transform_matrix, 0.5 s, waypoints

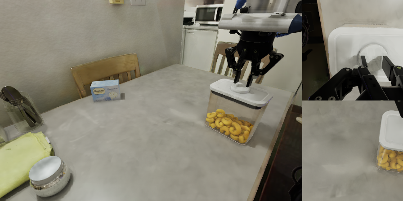R 444 -48 191, -1 0 -100, 100 -9 -1, 31. Camera 350 437 374, 60 -61 -51, -72 -70 -2
matrix: 0.094 0.996 -0.005 0.444 0.996 -0.094 -0.003 -0.048 -0.003 -0.005 -1.000 0.191; gripper: 0.031

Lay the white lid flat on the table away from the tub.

matrix: 0.100 0.995 -0.003 0.445 0.995 -0.100 0.002 -0.050 0.001 -0.003 -1.000 0.191; gripper: 0.064
